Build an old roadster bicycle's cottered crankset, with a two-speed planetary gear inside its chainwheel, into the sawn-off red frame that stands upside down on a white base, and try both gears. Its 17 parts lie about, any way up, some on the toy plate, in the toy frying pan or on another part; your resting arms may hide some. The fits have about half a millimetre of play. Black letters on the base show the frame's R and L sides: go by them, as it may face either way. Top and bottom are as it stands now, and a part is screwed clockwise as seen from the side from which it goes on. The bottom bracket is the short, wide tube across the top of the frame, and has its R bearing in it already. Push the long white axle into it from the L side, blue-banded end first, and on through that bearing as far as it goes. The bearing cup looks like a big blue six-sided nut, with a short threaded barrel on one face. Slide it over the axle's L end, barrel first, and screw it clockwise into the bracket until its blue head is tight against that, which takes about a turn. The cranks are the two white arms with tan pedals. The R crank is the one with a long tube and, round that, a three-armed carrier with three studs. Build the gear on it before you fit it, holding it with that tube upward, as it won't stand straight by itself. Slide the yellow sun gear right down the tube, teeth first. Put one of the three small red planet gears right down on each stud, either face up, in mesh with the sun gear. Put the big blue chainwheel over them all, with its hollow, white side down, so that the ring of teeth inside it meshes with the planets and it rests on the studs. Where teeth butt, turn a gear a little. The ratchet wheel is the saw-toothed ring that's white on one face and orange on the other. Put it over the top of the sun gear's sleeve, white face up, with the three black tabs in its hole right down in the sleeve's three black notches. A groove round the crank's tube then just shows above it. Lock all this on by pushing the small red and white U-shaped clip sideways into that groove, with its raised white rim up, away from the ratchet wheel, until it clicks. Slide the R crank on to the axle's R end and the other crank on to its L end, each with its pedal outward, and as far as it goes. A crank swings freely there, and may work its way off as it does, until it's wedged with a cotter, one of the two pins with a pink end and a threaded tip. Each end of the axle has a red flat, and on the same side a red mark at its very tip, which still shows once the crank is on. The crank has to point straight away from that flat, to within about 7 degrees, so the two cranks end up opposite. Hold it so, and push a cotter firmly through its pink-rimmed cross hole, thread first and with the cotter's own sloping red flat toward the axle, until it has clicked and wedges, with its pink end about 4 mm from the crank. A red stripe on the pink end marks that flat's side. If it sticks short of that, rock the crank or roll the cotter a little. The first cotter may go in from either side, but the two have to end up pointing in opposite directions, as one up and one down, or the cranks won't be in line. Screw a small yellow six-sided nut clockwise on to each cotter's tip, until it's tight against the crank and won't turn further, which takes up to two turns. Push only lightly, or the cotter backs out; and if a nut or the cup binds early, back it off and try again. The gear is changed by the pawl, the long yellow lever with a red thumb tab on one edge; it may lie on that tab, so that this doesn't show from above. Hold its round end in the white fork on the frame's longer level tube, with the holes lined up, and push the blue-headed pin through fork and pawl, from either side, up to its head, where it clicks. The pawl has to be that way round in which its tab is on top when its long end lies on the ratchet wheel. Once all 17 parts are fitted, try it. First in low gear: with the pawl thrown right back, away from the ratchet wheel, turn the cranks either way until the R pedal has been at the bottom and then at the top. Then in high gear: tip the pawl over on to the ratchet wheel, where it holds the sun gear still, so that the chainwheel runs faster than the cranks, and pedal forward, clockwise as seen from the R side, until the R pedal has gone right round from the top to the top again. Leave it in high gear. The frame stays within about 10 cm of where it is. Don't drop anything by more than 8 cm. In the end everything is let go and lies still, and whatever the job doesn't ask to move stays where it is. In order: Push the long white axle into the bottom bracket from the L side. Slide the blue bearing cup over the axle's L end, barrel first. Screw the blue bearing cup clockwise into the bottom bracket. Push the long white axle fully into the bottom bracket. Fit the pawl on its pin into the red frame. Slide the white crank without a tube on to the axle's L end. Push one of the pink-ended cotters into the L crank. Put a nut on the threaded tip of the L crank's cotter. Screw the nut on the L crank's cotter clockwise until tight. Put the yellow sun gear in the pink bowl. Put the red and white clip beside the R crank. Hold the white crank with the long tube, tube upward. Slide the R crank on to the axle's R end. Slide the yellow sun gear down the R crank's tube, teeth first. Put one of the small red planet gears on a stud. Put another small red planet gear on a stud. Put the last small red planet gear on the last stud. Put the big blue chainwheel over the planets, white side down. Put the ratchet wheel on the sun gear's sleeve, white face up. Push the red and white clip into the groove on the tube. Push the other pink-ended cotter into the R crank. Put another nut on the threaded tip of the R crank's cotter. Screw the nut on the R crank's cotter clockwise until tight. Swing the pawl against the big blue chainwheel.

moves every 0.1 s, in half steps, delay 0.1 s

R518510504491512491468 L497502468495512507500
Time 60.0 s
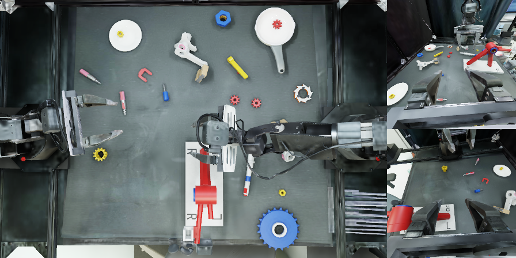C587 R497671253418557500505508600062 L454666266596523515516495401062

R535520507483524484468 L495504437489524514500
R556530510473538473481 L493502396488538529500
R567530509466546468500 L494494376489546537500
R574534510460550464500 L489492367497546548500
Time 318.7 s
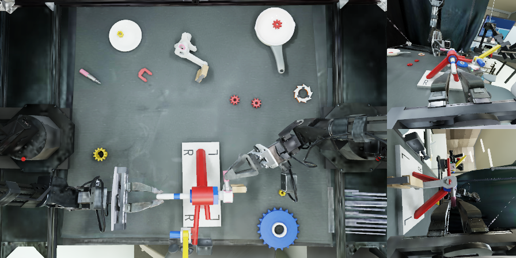C587 R517669229415501447497400502012 L480672217600500502502477403014

hold
hold
hold
hold
hold
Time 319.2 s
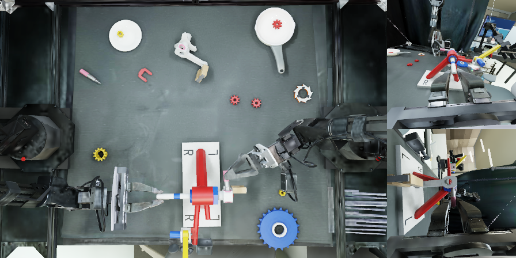C587 R517669229415501447497400502012 L480672217600500502502477403014

R499502503 L500500500480500501490
R499502507502496499490 L500500500460500500490
R499502507 L500502500469500500490
R498500505 L499500503487500500490
L498502501
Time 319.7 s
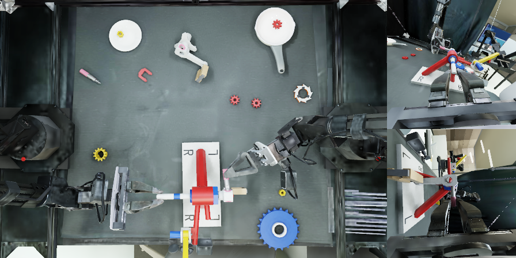C587 R517670230416502446497400502012 L480672217600500502502460408014

hold
hold
hold
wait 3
R501500497499500494490
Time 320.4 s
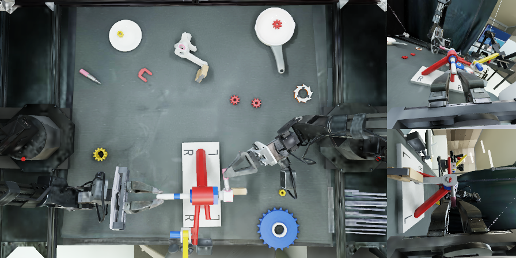C587 R517669230416502446497400501012 L480672217600500502502460409014

R501502493498500483490
R501502493500500496490
R501498488503498514490
R500498491501498520490
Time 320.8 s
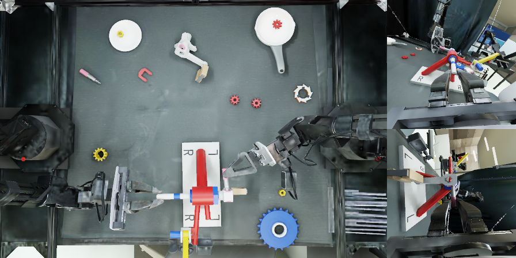C587 R517670230416505446493400501012 L480672217600500502502460408014

R501500488498498514490
R503502487500500496490
R502502486499500480490
R500500500500500500490
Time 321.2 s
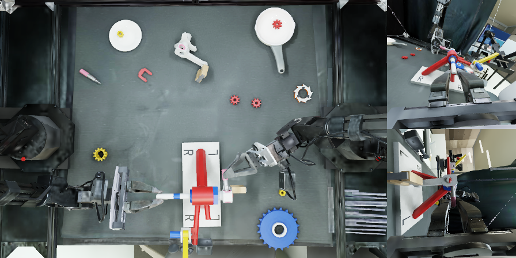C587 R517669229415502447497400502012 L480672217600500502501460408014

R500500500500500500490
hold
hold
hold
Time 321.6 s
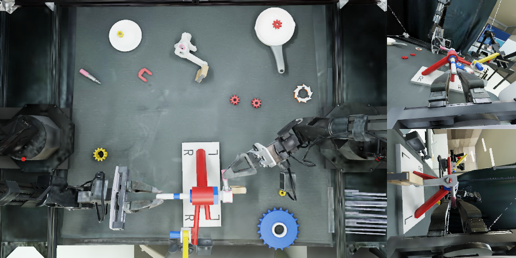C587 R517669229415503447495400502012 L480672217600500502501460408014

hold
hold
R505498497500498496506
R511500495501496488500
R509500496502496490500
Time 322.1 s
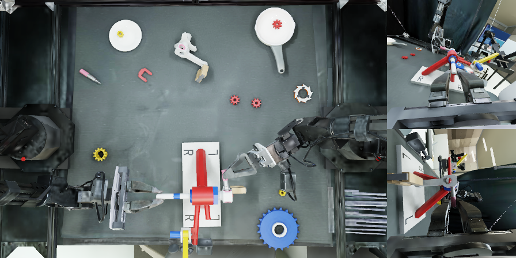C587 R517669229416505446493400502012 L480672217600500502501460408014

R505500497
R504500498499500507500
R504502498499500516500
R504500498498500523500
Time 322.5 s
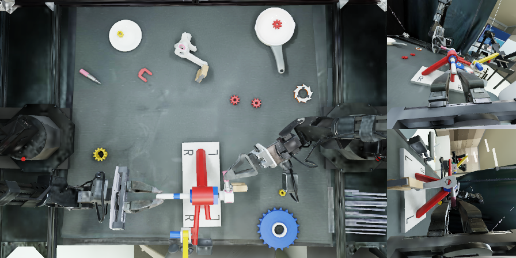C587 R517669229416506446493400501012 L480672217600500502502460408014

R505502497498500523500
R504504496498500514500
R504502496498500505500
R504504494498500492500
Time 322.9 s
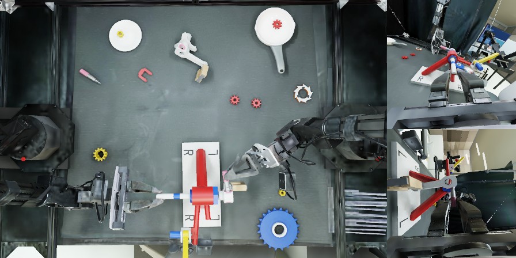C587 R517669229416496446504400501012 L480672217600500502502460408014

R505506493500498482500
R505504493500498478500
R507504492502498477500
R505502493502498486500
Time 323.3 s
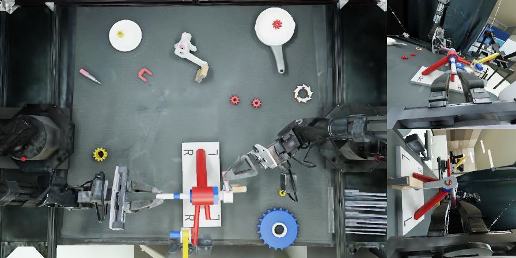C587 R517669228416504446494400502012 L480672217600500502502460408014

R504502491501498493500
R504502491501498506500
R504500489499498516500
R504500489498498523500
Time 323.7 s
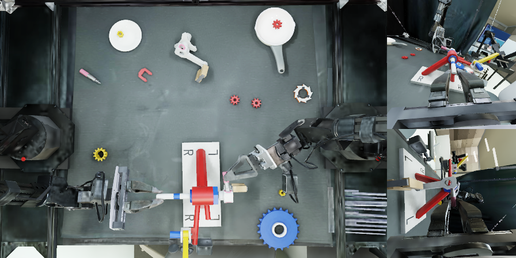C587 R517669228416506446493400501012 L480672217600500502502460408014

R506502490498498523500
R508504489498498514500
R508504489498498505500
R506502490499498494500
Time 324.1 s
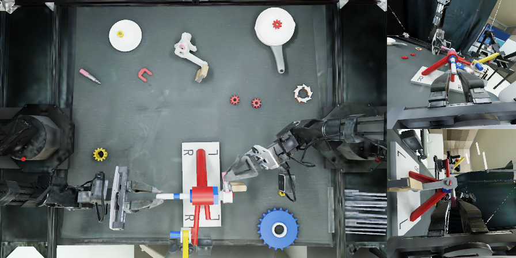C587 R517669228416496446504400501012 L480672217600500502502460408014

R505504488500496482500
R508504489499496485500
R508504489501496493500
R506502490
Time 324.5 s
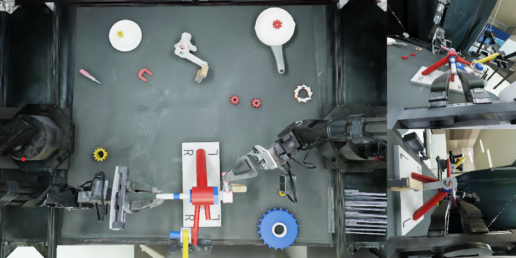C587 R517669228415501447498400502012 L480672217600500502502460408014

R506502490
R500500500500500500500
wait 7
R504504498501498493500
R509506496502496486500
R507506496501496488500
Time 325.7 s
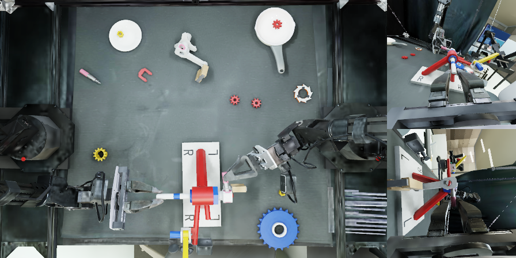C587 R517669228416503447495400502012 L480672217600500502502460408014

R506506495502498495500
R504504494502498504500
R504504494502498513500
R503504492500498518500
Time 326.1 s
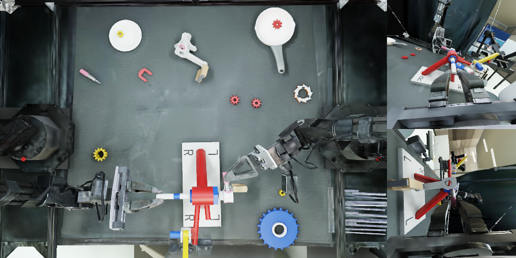C587 R517669228416504446494400501012 L480672217600500502502460408014

R504504494500500518500
R504506494501498511500
R504506494
R504506491501498493500
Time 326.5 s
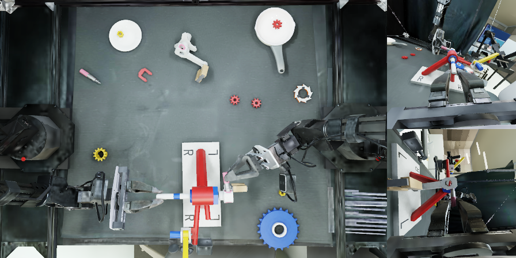C587 R517669228416496446504400502012 L480672217600500502502460408014

R504506489502498486500
R504508489501498479500
R504506489501496479500
R504506491502498486500
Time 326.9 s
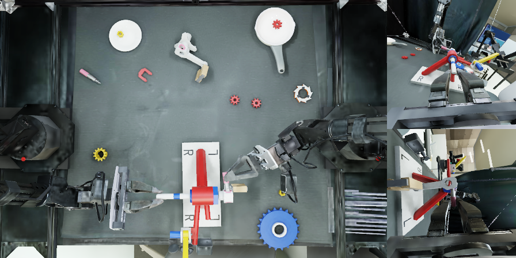C587 R517669228415503447496400502012 L480672217600500502502460408014

R504506491501496493500
R504504489502496504500
R504504489502496513500
R504502489501496511500
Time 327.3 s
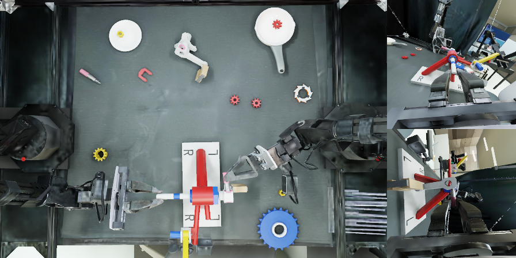C587 R517669228415504447494400502012 L480672217600500502502460408014

R504506491
R504506491
R504504494
R500500500500500500500
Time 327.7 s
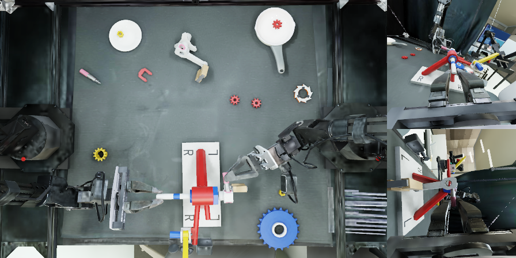C587 R517669228416501446497400502012 L480672217600500502501460408014

R500500500
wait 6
R500502500 L502500499519502502490
R498502501 L502500499537500502490
R496504500 L502500499530500501490
R496504500503498501500 L501500497512500501490
